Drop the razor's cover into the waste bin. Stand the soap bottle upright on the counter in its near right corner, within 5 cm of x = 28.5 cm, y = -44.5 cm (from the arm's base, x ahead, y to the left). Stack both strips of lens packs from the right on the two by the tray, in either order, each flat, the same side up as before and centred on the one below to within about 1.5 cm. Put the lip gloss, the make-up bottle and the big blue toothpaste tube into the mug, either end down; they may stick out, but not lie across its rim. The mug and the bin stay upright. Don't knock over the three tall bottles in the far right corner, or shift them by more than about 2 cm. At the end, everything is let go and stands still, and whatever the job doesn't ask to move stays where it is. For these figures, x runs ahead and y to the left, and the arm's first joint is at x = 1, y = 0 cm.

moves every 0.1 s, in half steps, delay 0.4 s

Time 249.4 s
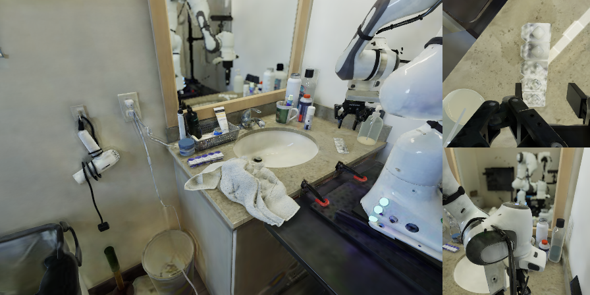C530 R637605465500600500404500529054e621456384

hold
R499530501500498500506
R500558503500496500506
R498564504
R501578507
R501580510
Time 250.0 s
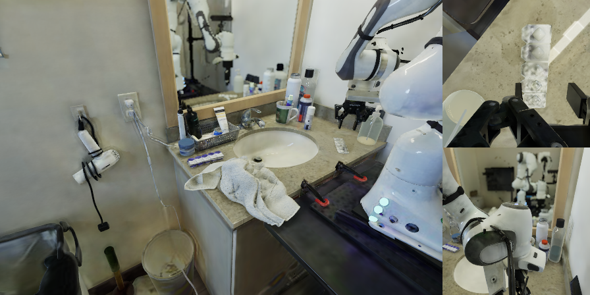C530 R637605464500600500404500529055e621457385

R501576513
R502568514
R502550517
R502544520
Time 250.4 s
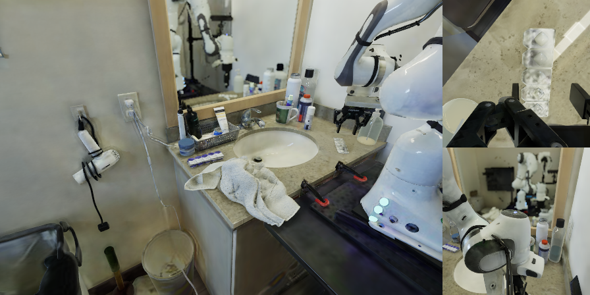C530 R637610463500600500404500529060e622458388

R502538520
R502538520
R502532517
R502534517
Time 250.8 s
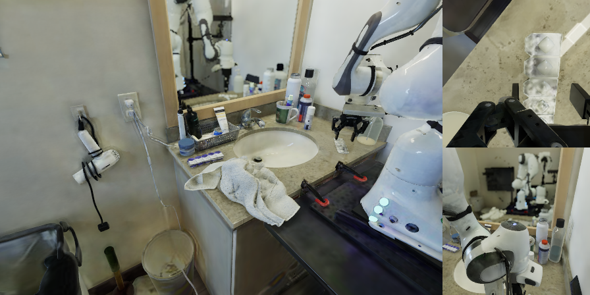C530 R636618462500600499404500529060e623461395

R502534517
R502536517
R500536516
R500532516
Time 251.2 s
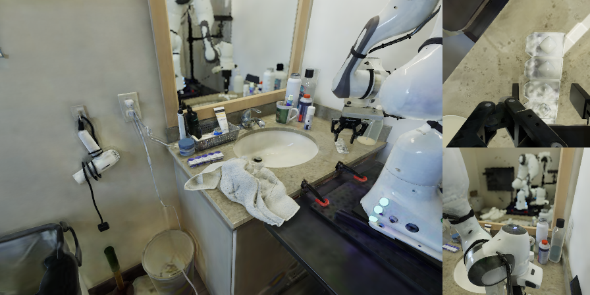C530 R637621462500600500404500529060e624463398

R500526516
R502522517
R500518518
R500518516
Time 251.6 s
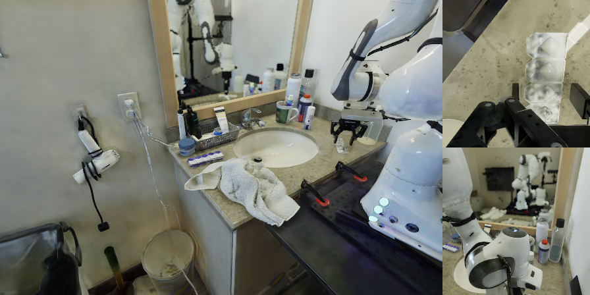C530 R637623462500600500404500529060e624464400

R500518516
R501518513
R502514509
R504508504
